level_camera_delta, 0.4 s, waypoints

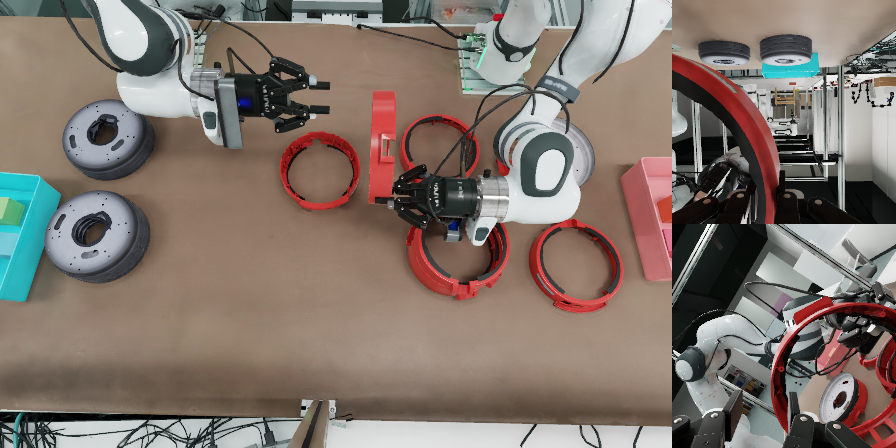R -20 613 452, 100 1 -2, -2 87 -49, 41. L 92 718 307, -100 6 6, -6 -3 -100, 16. Camera 1056, 0 95 33, 100 0 0

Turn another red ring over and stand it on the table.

R499498499499500500501 L500485485501498507484
